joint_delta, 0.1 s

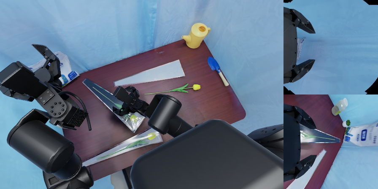R joints 0 -1 39 -124 5 75 1, 392 77 80, 57 40 -72, 61 -79 4, 108. L joints -17 17 -1 -151 56 68 77, 487 293 470, 89 45 -5, 45 -89 0, 108. Camera 155 40 836, 26 -10 -96, -36 -93 0

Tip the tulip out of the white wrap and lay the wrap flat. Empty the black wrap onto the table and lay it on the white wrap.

R513504509509436470417500
